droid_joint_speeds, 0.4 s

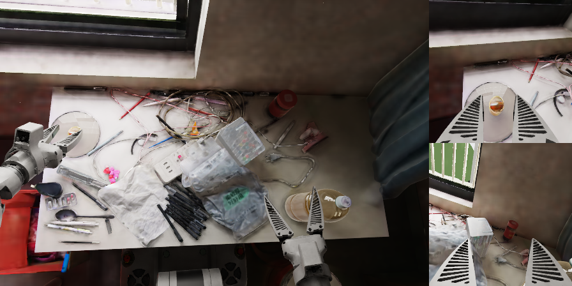R joints -129 -12 8 -163 -7 -16 -3, 344 -251 259, 94 2 -35, 13 -94 31, 119. L joints 54 39 -13 -107 -26 63 -26, 570 377 93, 64 -22 -73, -25 -97 8, 65. Camera 300 69 1020, 24 -15 -96, -4 -99 15

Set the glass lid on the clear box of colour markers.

[0.00, 0.00, 0.00, 0.00, 0.00, 0.00, 0.00, 0.01, -0.10, 0.01, 0.15, 0.10, 0.07, -0.03, 0.04, 0.47]
